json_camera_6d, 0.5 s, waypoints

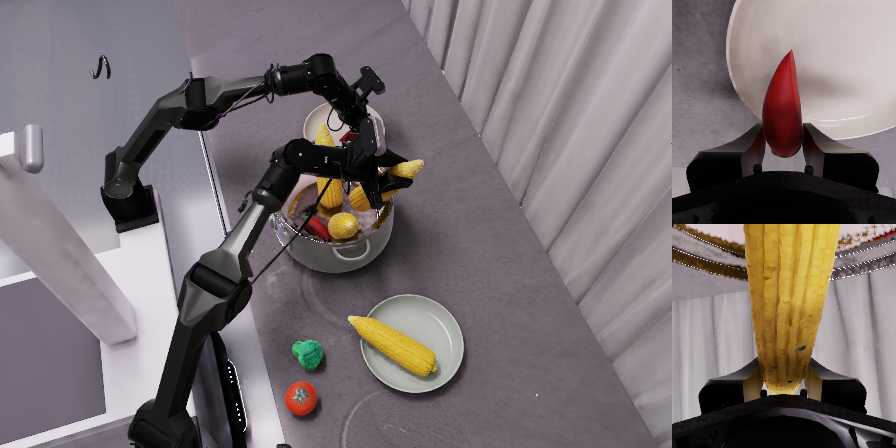R 126 -96 1077, 89 9 44, -14 -88 46, 38. L 67 -227 1329, 42 32 85, -46 -73 50, 32. Camera 1073, 0 -54 -84
{"right": {"position": [0.126, -0.096, 1.077], "rotation": [-0.425, 0.470, 0.773, -0.140, -0.878, 0.457], "gripper": 0.038}, "left": {"position": [0.067, -0.227, 1.329], "rotation": [-0.783, 0.601, 0.158, -0.460, -0.731, 0.504], "gripper": 0.032}}

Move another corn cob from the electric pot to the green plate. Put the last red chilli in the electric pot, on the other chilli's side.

{"right": {"position": [0.122, -0.112, 1.060], "rotation": [-0.394, 0.462, 0.795, -0.175, -0.887, 0.428], "gripper": 0.000}, "left": {"position": [0.068, -0.233, 1.320], "rotation": [-0.782, 0.597, 0.182, -0.451, -0.742, 0.496], "gripper": 0.000}}
